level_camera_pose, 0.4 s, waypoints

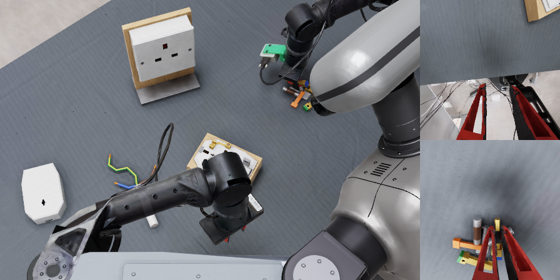R 215 1114 803, 3 100 7, 41 -8 91, 7. L 47 961 335, 9 100 -1, 83 -7 56, 30. Camera 1132, 0 87 49, 100 0 0
R554778451503600507541492591007 L512740334509600499583493556030

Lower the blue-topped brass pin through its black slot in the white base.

R554775451504600507541492591000
